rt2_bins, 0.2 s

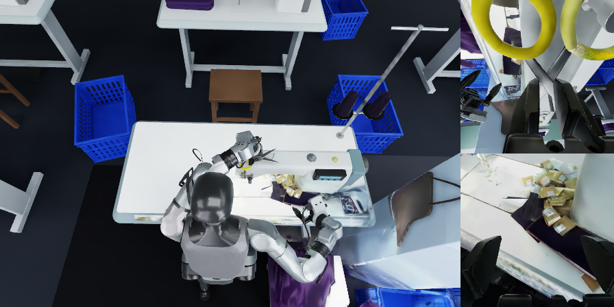R 168 -338 112, 68 44 -59, 49 -87 -7, 82. L 295 -137 264, 14 -37 -92, 99 10 11, 14. Camera -170 -38 1148, 47 1 -88, 7 -100 2

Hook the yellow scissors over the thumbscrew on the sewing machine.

0 128 128 128 128 128 128 0 128 128 124 129 133 129 255
